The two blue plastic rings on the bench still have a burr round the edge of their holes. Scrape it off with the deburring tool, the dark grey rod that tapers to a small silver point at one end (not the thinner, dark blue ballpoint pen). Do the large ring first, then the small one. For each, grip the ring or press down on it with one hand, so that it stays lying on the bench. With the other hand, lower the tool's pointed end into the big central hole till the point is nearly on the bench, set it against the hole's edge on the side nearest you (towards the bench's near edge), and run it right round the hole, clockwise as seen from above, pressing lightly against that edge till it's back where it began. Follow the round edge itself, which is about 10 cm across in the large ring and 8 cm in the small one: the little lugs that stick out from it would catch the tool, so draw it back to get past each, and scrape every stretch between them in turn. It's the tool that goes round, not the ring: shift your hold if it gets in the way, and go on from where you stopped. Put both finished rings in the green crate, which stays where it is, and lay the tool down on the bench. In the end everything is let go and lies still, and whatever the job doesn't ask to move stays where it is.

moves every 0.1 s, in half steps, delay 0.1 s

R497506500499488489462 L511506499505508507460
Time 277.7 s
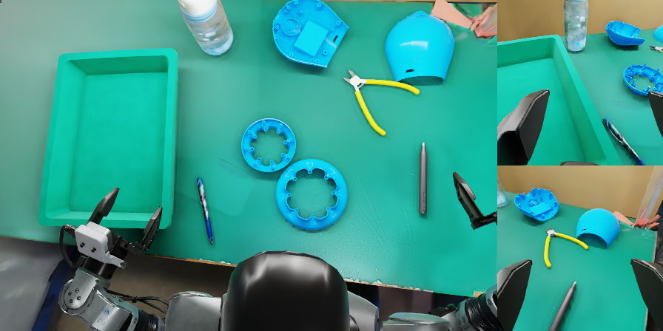C580 R568669272466529590594506533082e558675204 L430669258537530588593495462082e445678194

R494512500500476479462 L520510499507518514460
R492516501497468470475 L527514500508524521460
R489516501498466469494e534470479 L525516498509526524473e501488477
R489516501497466468500e538466478 L528518498510526522485e501486472
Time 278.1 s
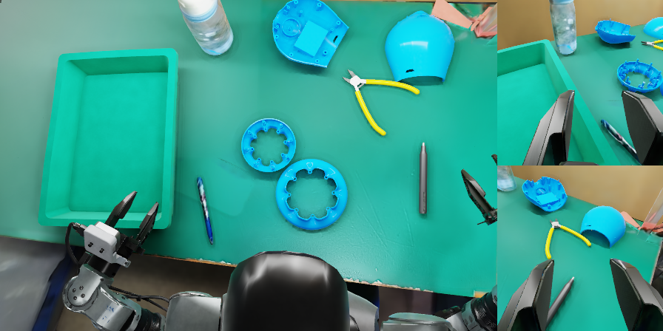C580 R568671272459535584589496545046e560674203 L434670258544529585588503453034e446678193

R486514501500464470500 L531514498511528521495
R486512504502464470500 L533508502514528520500
R492516501501466469500 L531512498513528522500
R494516500499468465500e532464497 L530516497511526523500e493488486
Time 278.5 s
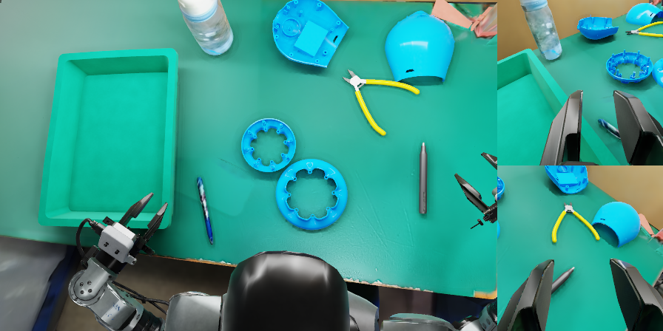C580 R566674272449544574575481563045e566668201 L439672258554529579579517441025e446676190

R494514500499468465500e535458494 L530518497511526523500e489482482
R490512502501468466500 L530516497510526522500
R489512504502468470500 L533510502514528520500
R493514502502470467500 L530512500511526521500
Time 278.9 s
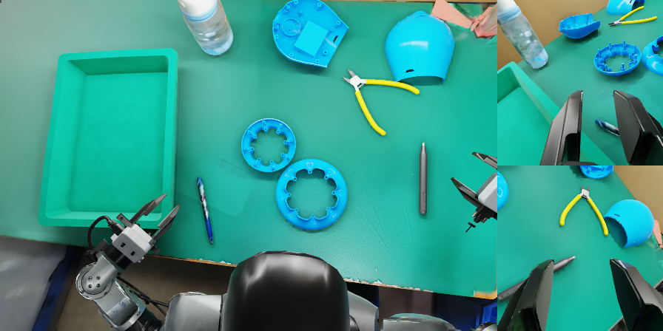C580 R564678271447556563556468576045e571663201 L445675257561532572566530431025e445675189

R497514500502470464500e526460504 L528516498510526522500e481486494
R497512500502470464500e527456503 L528518495510526522500e477480490
R494510500502470464500 L530518497511528523500
R492510503507472468500 L531512498514526520500
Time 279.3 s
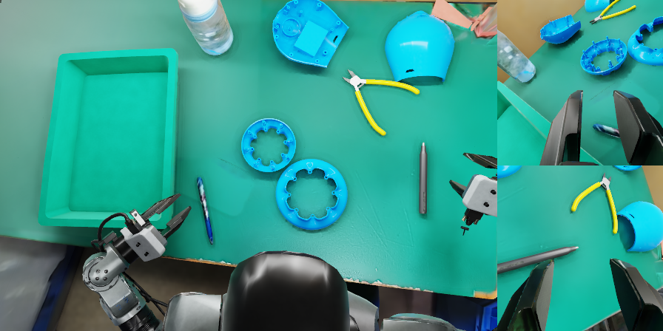C580 R564681271449568552533459585045e575657202 L450678257568536564550541424025e443673189

R497512503506472463500 L528516498511526523500e479488503
R497510503508470464500e516468509 L530518497510526522500e473482500
R499508504506470463500e516464509 L530518497510528522500
R497510503508470464500 L528516498511526521500
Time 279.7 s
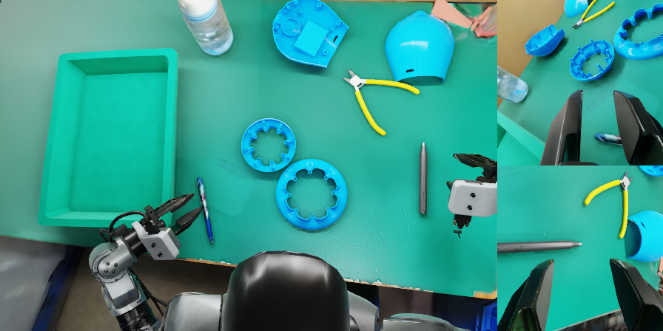C580 R563684270456577545508453588045e577654204 L455680257573540556532552421025e440672189

R497512503508472467500 L528516498511526523500
R497508503509470465500 L527518497510526522500e472482507
R497506503511468464500 L528518495511526523500e466476508
R497506503512468465500 L528518495510528522500
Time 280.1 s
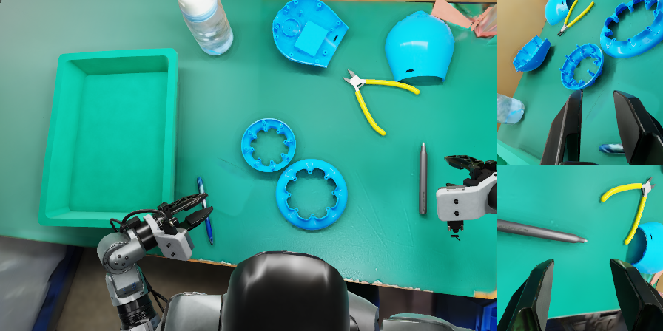C580 R562688270464584540483452586045e578651205 L460683256575546547513560421025e437672192

R498506506512468465500 L531516498511526521500
R498506506512466465500 L528516498511526521500
R499508504512466465500 L528516495513526522500e480490517
R500508503512466468500 L528516495511528523500e476486519
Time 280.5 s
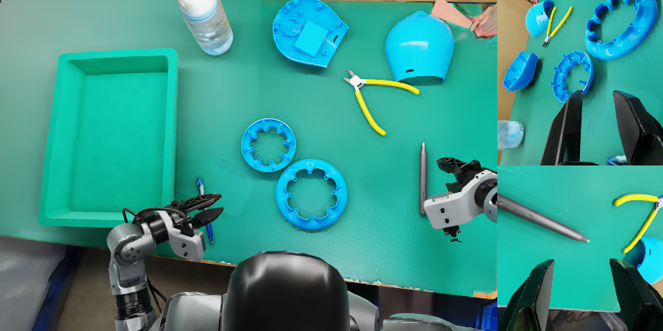C580 R562690270474589538457454578045e578650206 L465686256576552539494565424025e434670194

R499506504512466468500 L528516495511528523500
R499506504512464468500 L530516497511526521500
R499506504512464468500 L530516497511526521500
R499508504511464470500 L527516497511528521500
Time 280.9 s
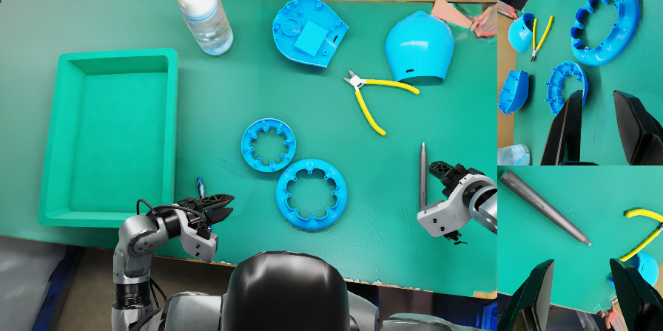C580 R561693269482591538434460564045e579649207 L470689255575559531475568431025e431669198

R499506504510466471500 L527516497510526522500
R502502504507476480500 L517512496507518517500e487492518
R502502504506478481500 L517512496507516514500e485490516
R502500507507478480500 L515512498507516514500
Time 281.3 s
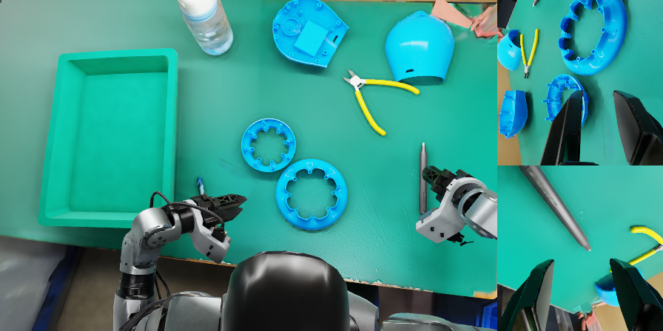C580 R561695269488592538419469549045e579649208 L474691255572566524459567439025e430670202

R500500506507476480500 L518510500508516512500
R502500504507478483500 L517508499508516515500
R502500504506478484500 L514510499507516514500
R502500507506480484500 L513510498507516514500
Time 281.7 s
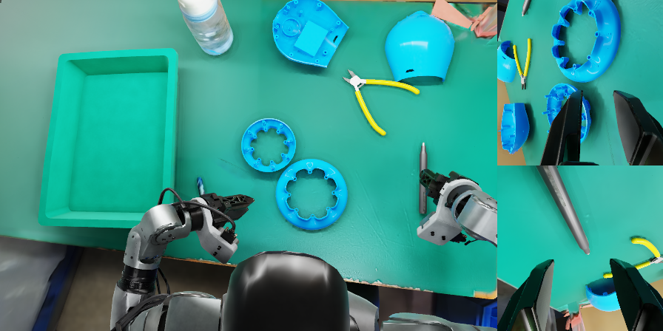C580 R560697268492592539410477537045e579649209 L477693254569569520449567446025e429670205

R502500507505482486500 L510510498506512511500
R502498504505484486500 L510508498506512511500
R502498504505486488500 L508506499505512510500e491492516
R502496507505486488500 L510504501505512510500e490492518
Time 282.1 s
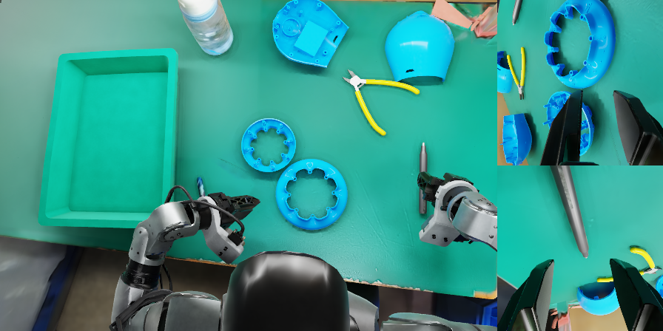C580 R560698268495592539405483527045e579649210 L479694254566573517441565452025e429670208

R502498507504488490500 L508506499505510510500
R502498507504486490500 L510504501505508507500
R503498505504488490500 L507504501505508507500
R503496505504488490500 L507504501505508507500
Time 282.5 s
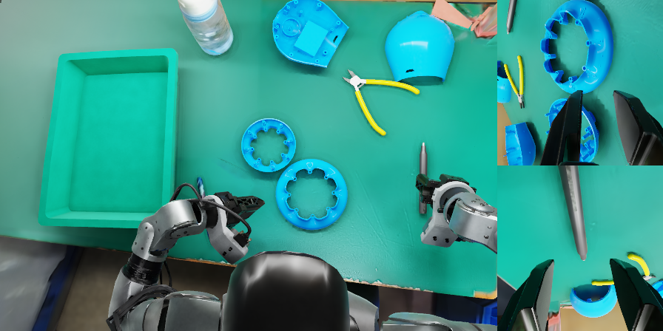C580 R560699268497592539403489520045e579649210 L481695253564575514436563457025e428670210

R502496507504488490500 L507504501505508510500
R502496507505488488500 L507506501505508510500
R502496507505488488500 L509504502505510510500e493492517
R502496507505488488500 L509506502506510508500e493490517
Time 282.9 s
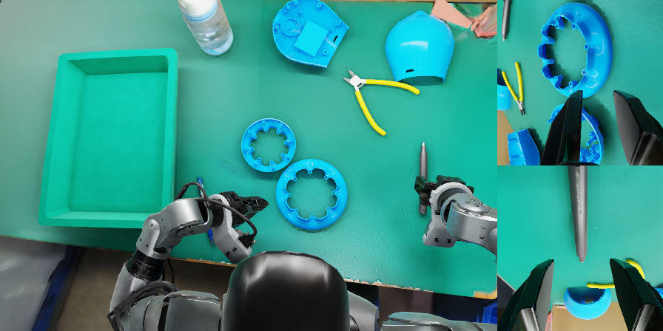C580 R560700268499592539401494512045e579649211 L483696253562578513431561461025e428670212

R500498506504488490500 L507504501506508508500
R502496507504492493500 L504502501504504504500
R502494507 L500500503
R503492508 L499500504
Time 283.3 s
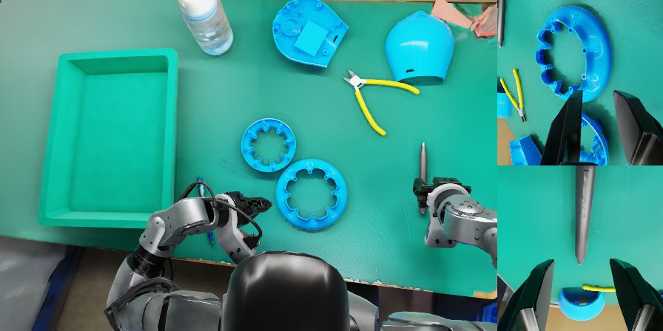C580 R560700267501592539400499506045e579649211 L484697253560579511428560465025e427669215

R502492510 L499498504
R502492510 L499498504
R503492508
R504496504
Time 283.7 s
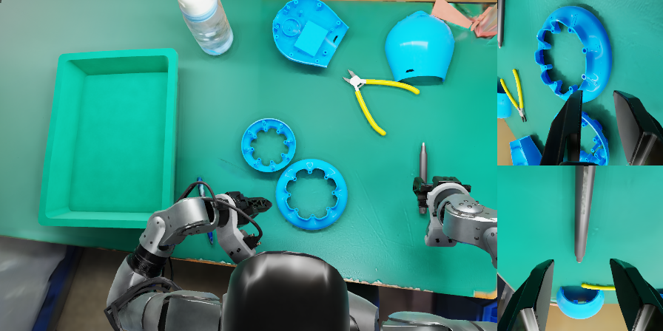C580 R560700268501592540400499506045e579649212 L484697253560579512427559466025e427669215

R503496503
hold
hold
hold
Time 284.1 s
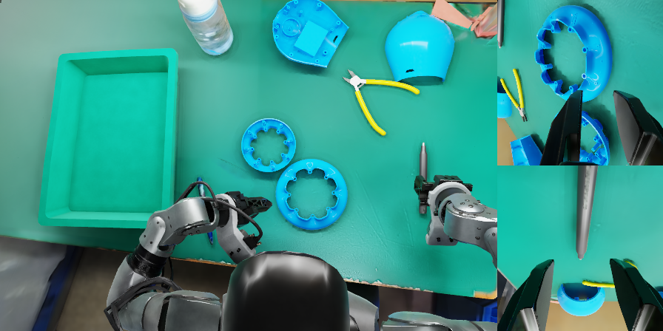C580 R560699269502591541400499506045e579649212 L484697253559580512427559466025e427669215

hold
R499510507506500502485 L501500501496494496500
R499520513511500502485 L504502501491488495500
R501528520517502499491 L504502501488484492500
R501528523518502497500 L506502500487484491500
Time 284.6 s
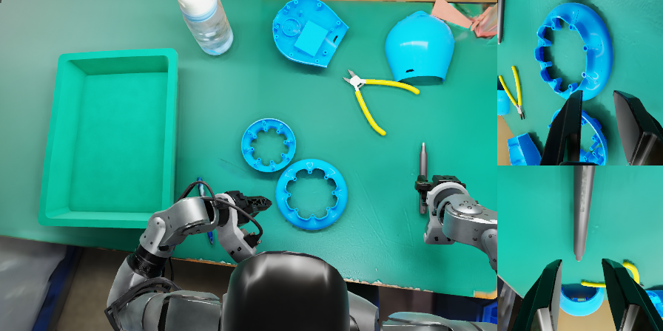C580 R560701270501590544400498506032e578651211 L484697254560579513429559462025e427669214

R501522517514500496500 L507502498488488492500
R500522516513500498500 L507500498488486489500
R500524516514500499500 L508502497485484490500
R500530516516500500500 L508502497484482488500
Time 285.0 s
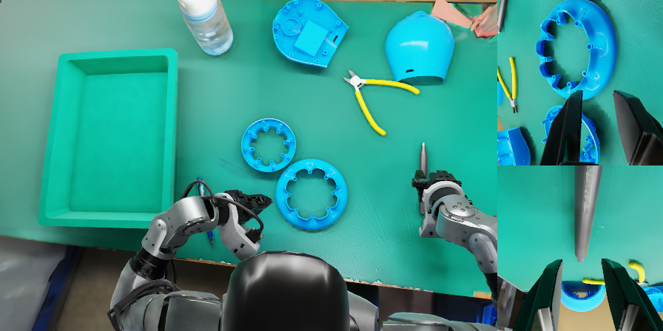C580 R560705273502586552400498506031e576656209 L484698254561578513435559452025e428670213

R501528514515500498500 L510500498484482488500
R501526511510500498500 L511500496482480487507
R498526506e502498504 L510500498481478486507e503504487
R499526501e505492507 L510502498481478486505e505504486
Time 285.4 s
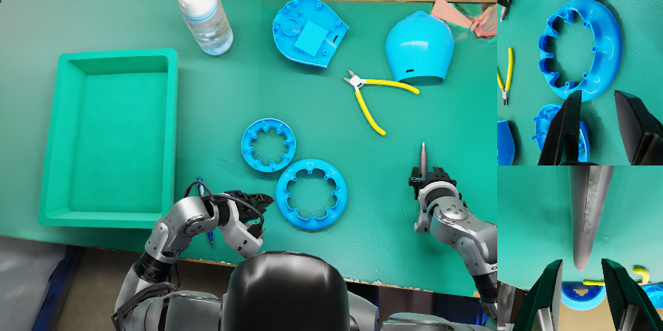C580 R560710275502582558400498507031e574659207 L485698254564576513445558440028e430672211

R496516502 L508500497488486489500
R493512502 L512502495484482485509
R496506502 L515502495478474483509
R496504502e507486507 L517504496472466480514
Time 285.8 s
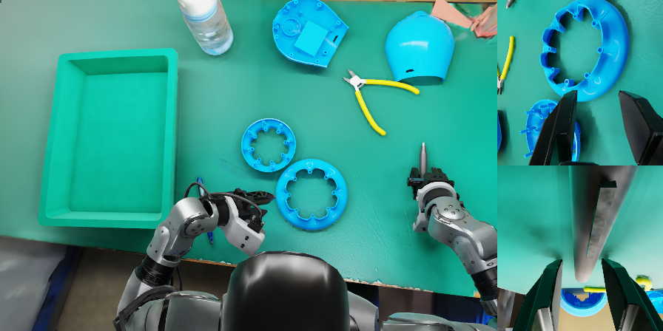C580 R560712275503582558400498507031e575658208 L486699255567573515456555429036e431672209

R496504499e509482508 L515504498472466480510
R494504498 L514504496470466479515
R493504499 L515504495470466479510
R494504498 L517504496470466479514
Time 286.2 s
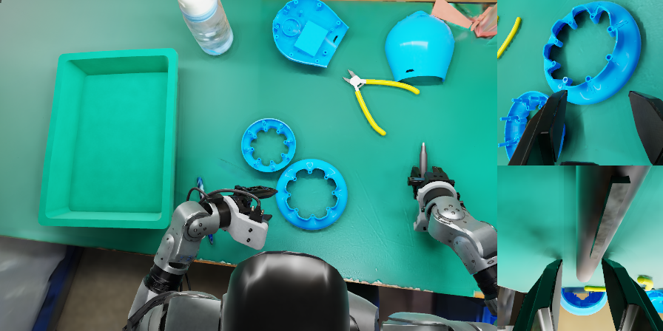C580 R561712276503581559400499507031e576656210 L488699255571568518478546414053e434675205

R496504496 L515504498473466479510
R497504497e506484508 L512502495481478486506
R497504497e508482509 L512502495481480486510
R498504496 L515502495479476484509
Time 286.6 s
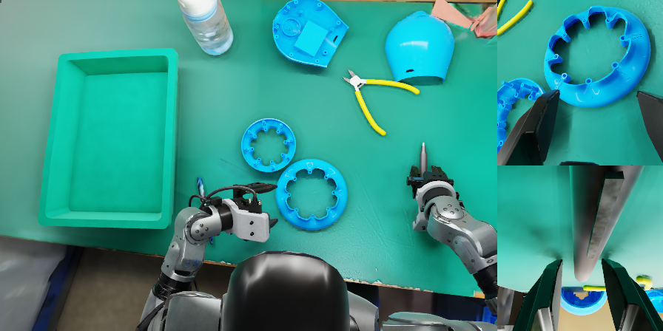C580 R560712276503581559400499506031e576655210 L489700256573565523498535406066e438677201

R498504496 L515502495482480484506
R498502496 L514502493481480486510
R500502497 L515502495478478483509
R501504496 L515502492479480484506
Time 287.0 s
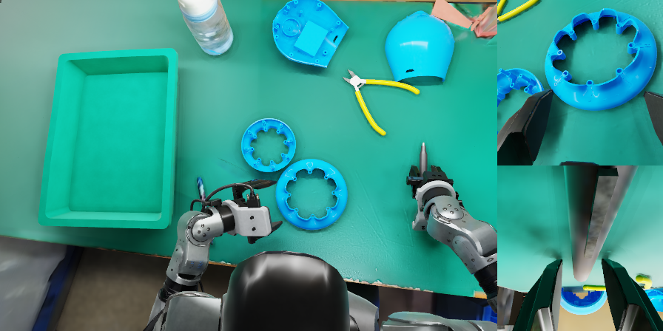C580 R560712276503581559400498507031e577654211 L490701257574562527513526404078e441678199

R501504496500498500494 L515502492479478484500
R500502497500498500494e506484508 L517502493478476483500
R498502496e506484508 L517500493482480484500
R498504496497500500474 L515502495481480486500
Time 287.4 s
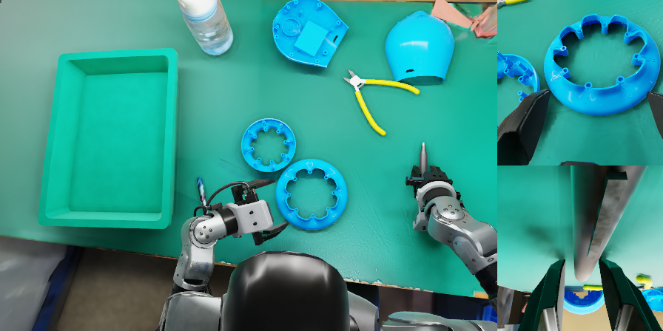C580 R560712276502581559400499506026e577653211 L491702257574559531529513405081e445679197

R499502499500502500474 L517502493479476484500
R499502499500500500486 L517502493481480486500
R499500499500500500486 L512500492488490489500
R499500499500500500486 L509498492497498495500
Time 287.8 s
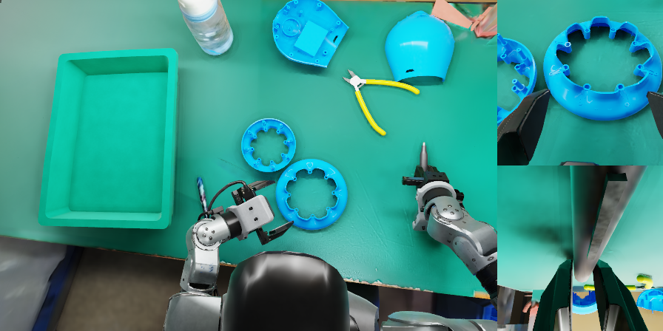C580 R560712276503580559400498507015e578652212 L492702257574558535542501409081e449680195

L511496494
L512496492
L511496494498504496500
L508496494
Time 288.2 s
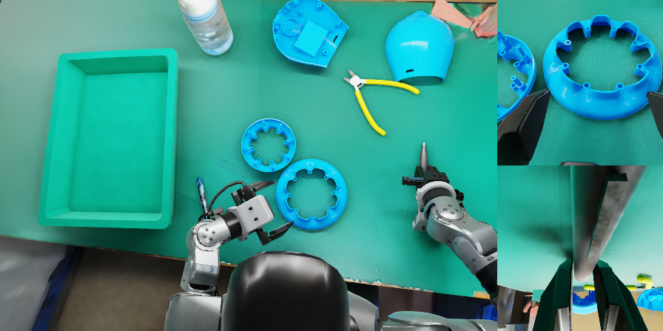C580 R560712276503580559400498507015e578652212 L492703257574558535543501410081e449680195

L507498495
L503500497e508502497
hold
hold
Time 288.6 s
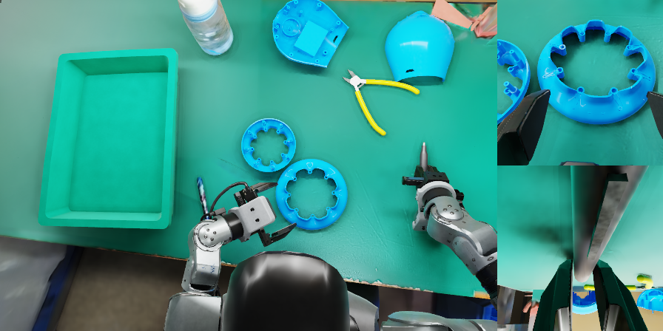C580 R560712276503580559400499507015e578652212 L494702256576556533541499409081e450680195

L493504502
L496502502
hold
hold
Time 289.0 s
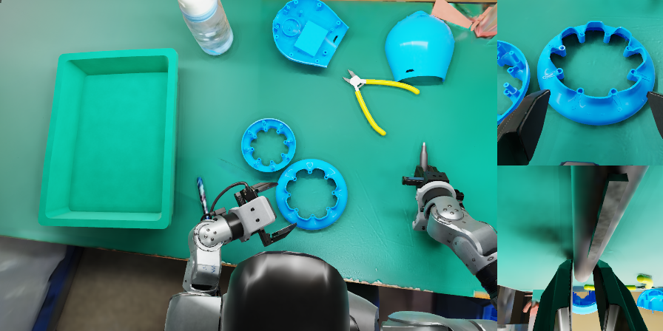C580 R560712276503580559400499507015e578652212 L493702256575557534541499409081e450680195

hold
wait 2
R497490497494498500490 L504502501
R497478497492496501490 L506506502
R497466497487494499490 L507508501
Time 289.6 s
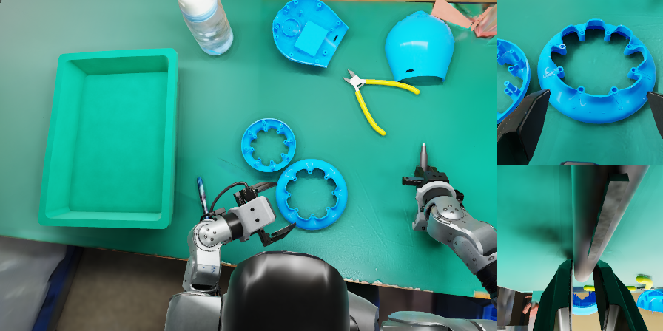C580 R560712275502582557400498506015e578652212 L493702256575557534541499409081e450680195

R500464506493496499490 L508506499
R498460511490496499490 L510506501
R493462507483494498490 L511506502501500499500
R493462507480492498490 L511506502
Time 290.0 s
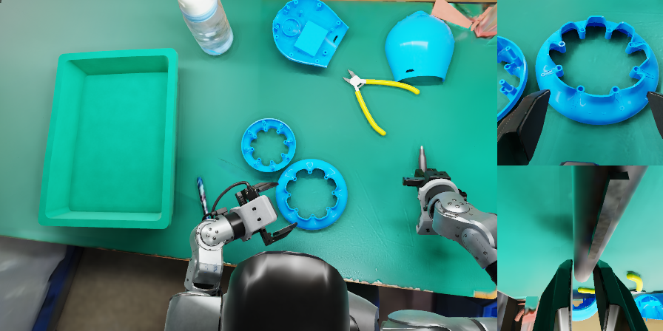C580 R558708274499587549400498502015e579647215 L494704257575557534542499409081e451680195

R494466500476494497490 L511506502
R496468496473496497490 L510508501
R496472496474496499490 L510506501
R497474495475502502490 L508506499
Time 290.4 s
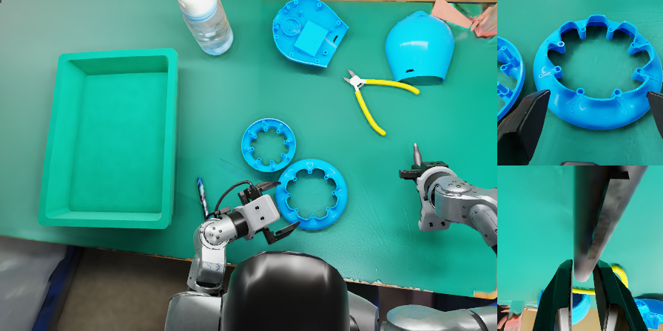C580 R555703274496593536400497496015e579644222 L495705257575557534542499409081e451681195

R494474495473508503490 L507506501
R494476498480510504490 L506504500
R490478496482518508490 L506504500
R489478498482524511490 L504506498
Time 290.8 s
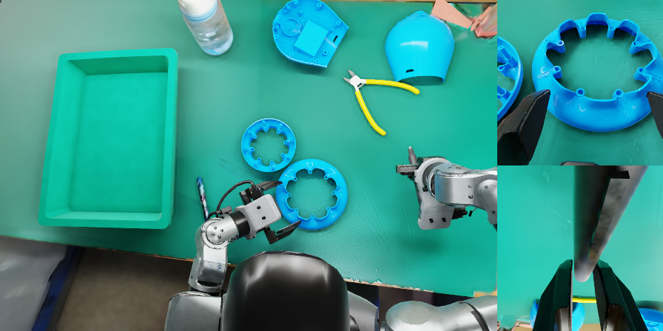C580 R552699272493597521400494497015e577643228 L495706257575557534542500409081e452681195

R488478505486522509490 L504506498
R486480504487526512490 L503508497
R486480504487532512490 L501510496
R488480508491530510490 L500510497
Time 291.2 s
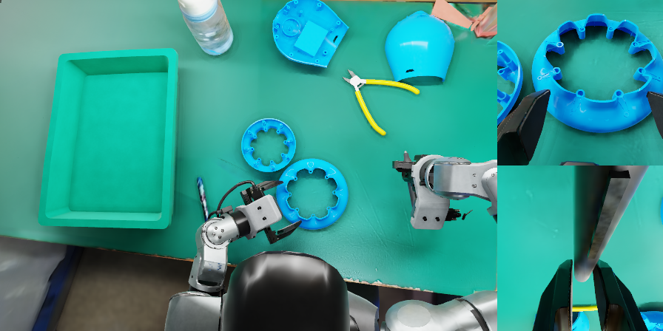C580 R549697270488599511401487509015e576642230 L496706258575556534541501409081e452681195

R485478508489530512490 L498512496
R482476505485534514490 L498514496496496499500
R486478507488530511490 L498512496496496499500
R486478507488530511490 L497514495494496500500
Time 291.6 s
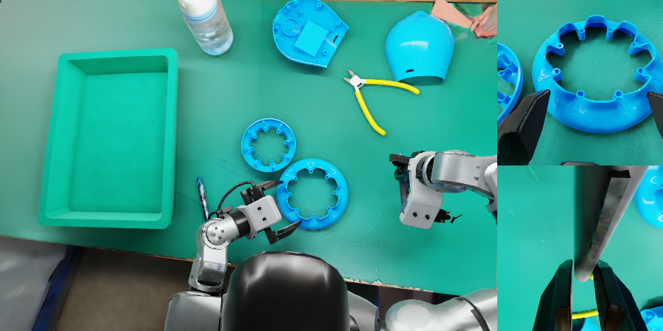C580 R545695269481598505405481525015e576642231 L496706258576555535541502409081e452681195

R483478507487532512490 L497514495494498500500
R485478508489528512490 L497514495494498500500
R483478507488530511490 L497514495494498500500
R483478507487534512490 L497514495493496502500
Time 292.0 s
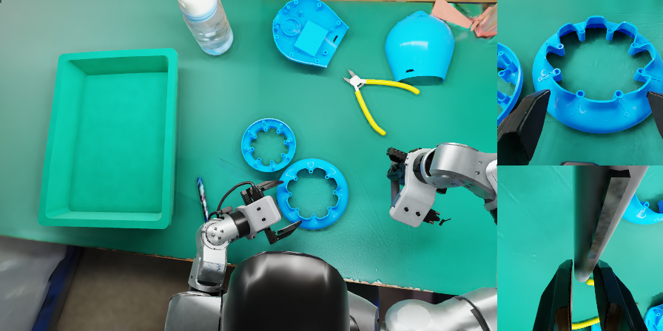C580 R541693268474596499411476539015e576642232 L496706258576554535541502409081e452680195

R486480507488528511490 L497514495493496502500
R482480505488528511490 L497514495493496502500
R479482503485530511490e501482501 L497514495493498502500
R482484503488528511490e501480501 L497514495493498502500
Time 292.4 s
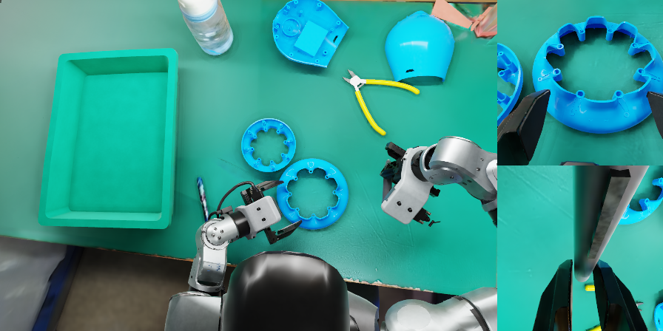C580 R537691268466594495420474554015e576642232 L496706258576554535541502409081e452680195

R482486503485528511490 L497514495493498502500
R479490500485530511490 L498514496493498502500
R479488503486528509490 L498514496494498500500
R479488503488528511490 L497512495494496500500
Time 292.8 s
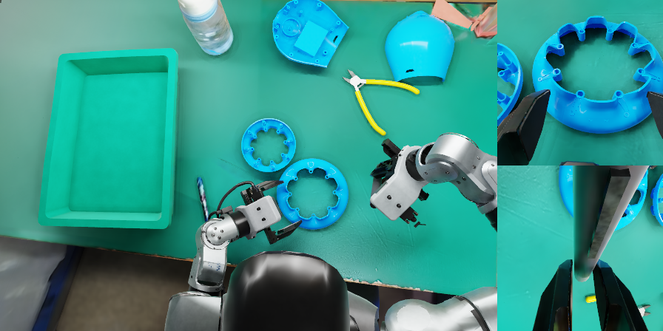C580 R532690267457590492431473567015e576641232 L496706258576554535541502409081e452680195

R479492503485530511490 L497512495494496500500
R477494501485530511490 L497512495493496502500
R475494502485530511490 L497514495493498502500
R474494499485530511490 L497514495493498502500
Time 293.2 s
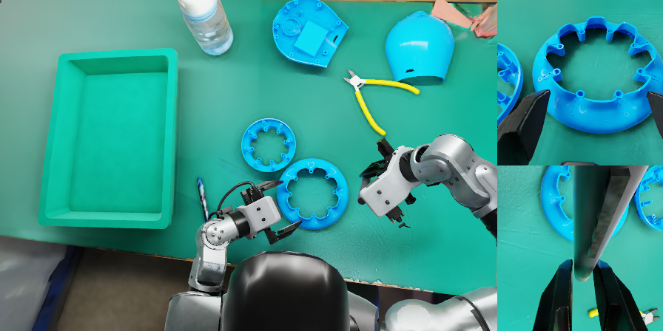C580 R527689266449586491443474578015e576641232 L496706258576554535541502409081e452680194

R476494500485528511490 L497514495493498502500
R476494500484528510490 L497514495495498503500
R475494502484528510490 L497514495495498503500
R479496500485528508490 L497514495495498503500
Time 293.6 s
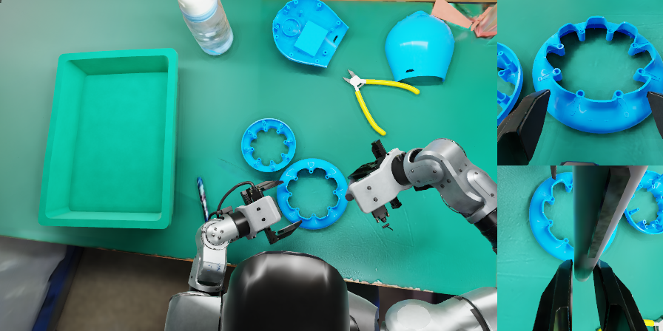C580 R521689265441580492457477587015e576643232 L496706258576554535541502409081e452680194

R477498499484528510490 L497514495493498502500
R476496500485528511490 L497514495493498502500
R477496501485526511490 L497514495493498502500
R479496500485526508490 L497512495495498503500
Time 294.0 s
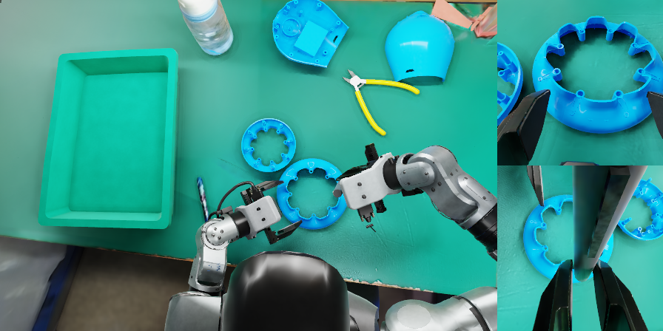C580 R515689264433574493472483594015e575644231 L496706258576554535541502409081e452680195

R476496500484528510490 L497512495495498503500
R477496499485526508490 L497514495495498503500
R480498498485526508490 L497514495495498503500
R480498498485524508490 L497514495495498503500
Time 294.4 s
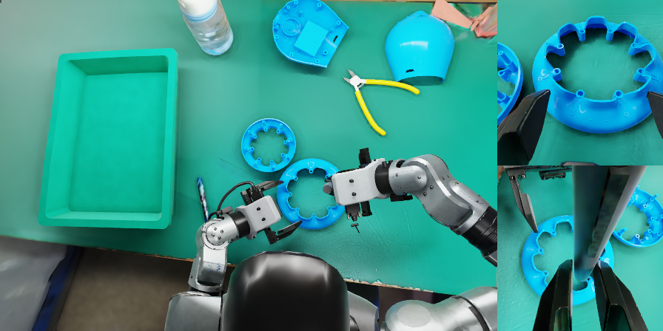C580 R510688263427568497487490599015e575646231 L496706258576554535541501409081e452680195

R480498498485522508490 L497514495495498503500
R487498499490516505490 L497514495495498503500
R492504501493514502490 L497514495493498502500
R494510500493512502490 L497514495493498502500
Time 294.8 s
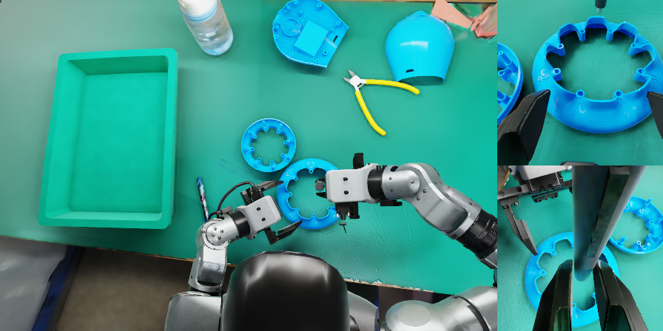C580 R505688262422562501498496600015e574649231 L496706258576554535541501409081e452680195

R494514500492510501490 L497514495495498503500
R497514500493510499490 L497514495495498503500
R501514501494508498490 L497514495495498503500
R506514500496506496490 L497514495495498503500
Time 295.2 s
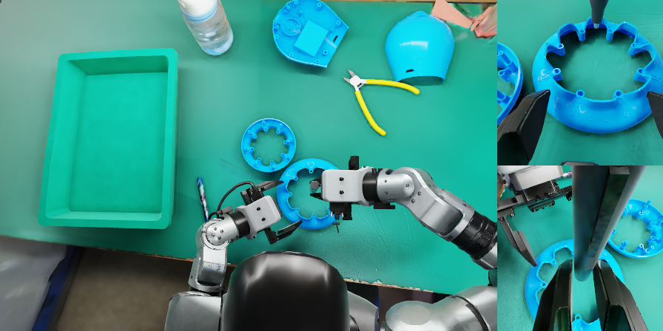C580 R503689262420559503504500600015e574651231 L496706258576554535541501409081e452680195

R507514501497502495490 L497514495495498503500
R509516502498502493490 L497514495495498503500
R509516502500500494490 L497514495495498503500
R509516502 L497514495493498502500
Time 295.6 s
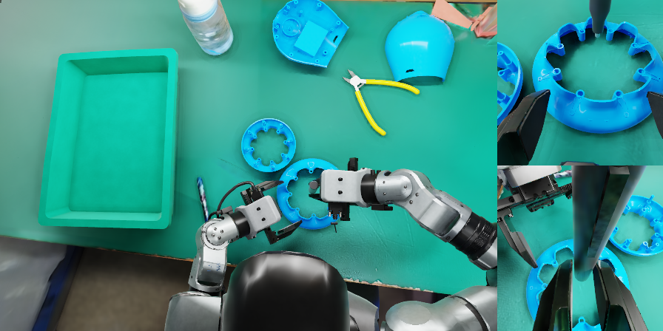C580 R502691262419559504506502600015e573652230 L496706258576554535541501409081e452680195

R510516504 L497514495495498503500
R509516502500500494490 L497514495495498503500
R510516501498502493490 L497514495495498503500
R510516501498500493490 L497514495495498503500
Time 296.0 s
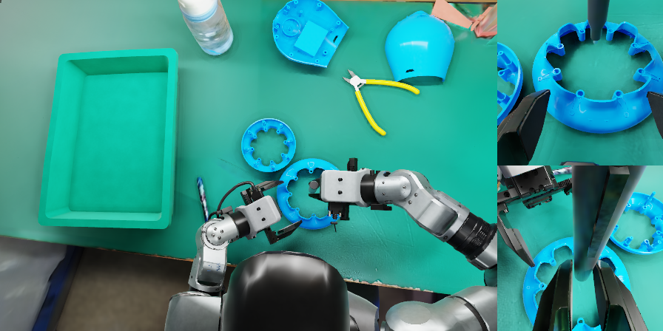C580 R502693262419559504506501600015e573653230 L496706258576554535541501409081e452680195

R509516502500500494490 L497514495495498503500
R509518502500500494490 L497514495495498503500
R510516501500500494490 L497514495495498503500
R510512501500500494490 L497514495493498502500
